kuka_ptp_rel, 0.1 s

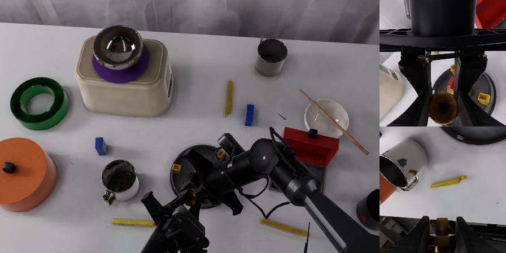R joints 25 99 -71 46 58 41, 246 20 164, -10 64 -76, -55 -68 -49, 25. L joints -84 80 -36 89 51 -89, 218 20 194, 84 -34 -43, -54 -68 -50, 27. Camera 5 6 981, 43 3 -90, 7 -100 0

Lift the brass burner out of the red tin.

R: GRIP(20.7)
L: GRIP(0.0)
